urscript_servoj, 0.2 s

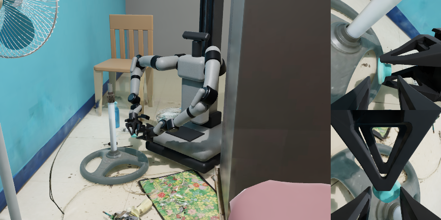R joints 0 89 -40 -131 -12 -1 -7, 337 -190 208, 49 52 -70, 82 -1 57, 36. L joints -50 18 -103 -84 102 -17 -13, 332 -159 214, 23 -90 -36, -53 -42 73, 35. Camera 1560 1132 1021, -71 -62 -34, -66 75 0
servoj([-0.0035, 1.5575, -0.7021, -2.2841, -0.2180, -0.0135, -0.1205]) # right
rq_move(152) # right
servoj([-0.8645, 0.3211, -1.8025, -1.4631, 1.7799, -0.2982, -0.2224]) # left
rq_move(157) # left

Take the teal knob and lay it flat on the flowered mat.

rq_move(255) # right
servoj([-0.8445, 0.2823, -1.7892, -1.4224, 1.7833, -0.2885, -0.2148]) # left
rq_move(153) # left
